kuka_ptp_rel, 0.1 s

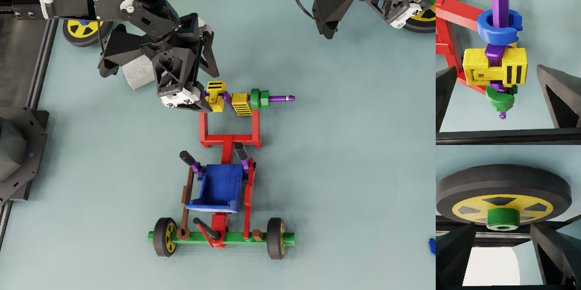R joints -40 22 24 -36 75 -38, 285 -318 43, 20 -66 -72, 96 28 1, 46. L joints 17 16 10 -19 52 -155, 91 16 96, -15 -26 -95, 99 0 -15, 67. Camera -244 -205 707, 34 29 -89, 10 -96 -27

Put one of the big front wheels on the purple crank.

R: GRIP(46.0)
L: PTP_REL {A1 -0.13, A2 0.23, A3 0.12, A4 -0.06, A5 -0.33, A6 0.00}
L: GRIP(67.4)
